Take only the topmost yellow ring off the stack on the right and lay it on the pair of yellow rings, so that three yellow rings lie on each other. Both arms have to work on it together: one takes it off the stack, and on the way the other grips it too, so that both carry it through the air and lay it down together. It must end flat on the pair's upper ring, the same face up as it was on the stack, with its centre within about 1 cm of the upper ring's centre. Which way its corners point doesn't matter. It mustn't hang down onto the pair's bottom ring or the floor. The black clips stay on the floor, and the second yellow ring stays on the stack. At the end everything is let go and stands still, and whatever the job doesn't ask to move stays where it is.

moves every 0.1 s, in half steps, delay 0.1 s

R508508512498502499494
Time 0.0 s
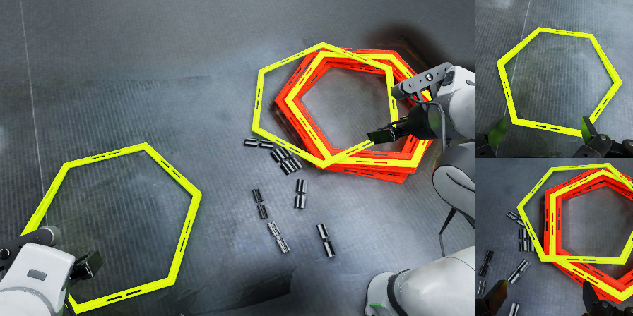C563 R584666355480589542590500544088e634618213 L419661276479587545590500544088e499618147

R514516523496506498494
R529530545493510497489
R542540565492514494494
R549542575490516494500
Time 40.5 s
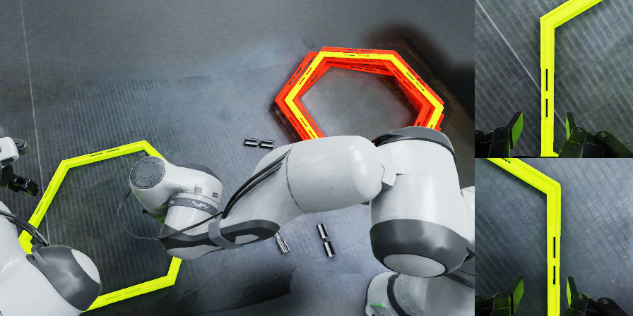C563 R456730316500600502597501476055e561610291 L343730341502600504597498477055e422632254

R508494497 L503494499
R508492497 L502496501
R508492497
R508492497
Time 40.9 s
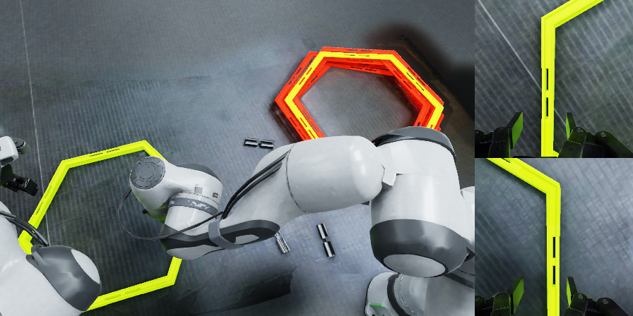C563 R456730316500600502597501476055e561610291 L343729341502600504597499477055e422632254

R508492497
R508494497
R505494498
R504496500
R503498499
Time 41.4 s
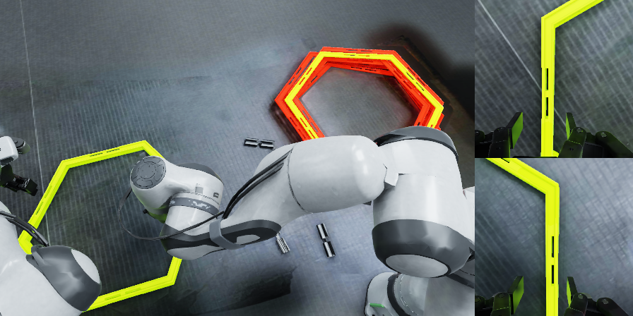C563 R456730316500600502597500476055e561609291 L343729341502600504597499478055e422632254

hold
hold
hold
hold
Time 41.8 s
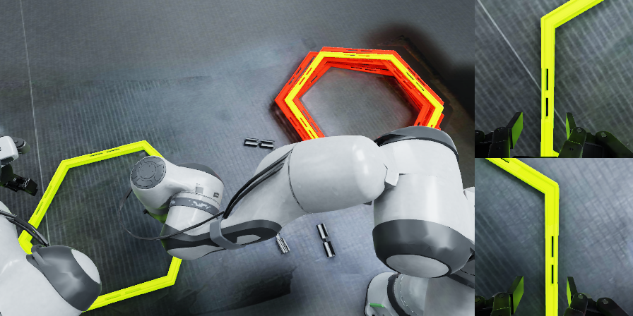C563 R457730316500600502597500476055e561609291 L343729341502600504597499477055e422632254

hold
hold
hold
hold
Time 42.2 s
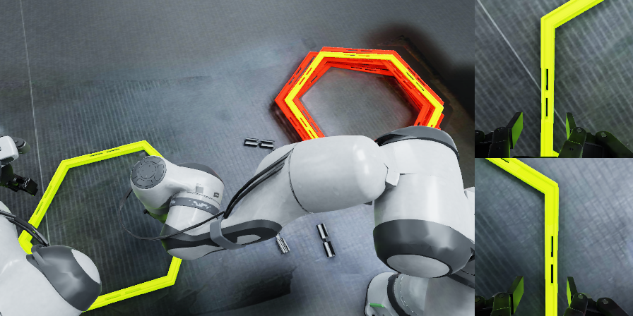C563 R457730316500600502597500476055e561609291 L343729341502600504597499477055e422632254

hold
hold
hold
hold
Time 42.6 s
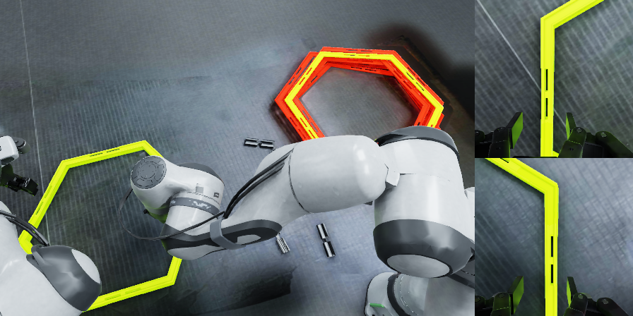C563 R457730316500600502597500476055e561609291 L343729341502600504597499477055e422632254

done
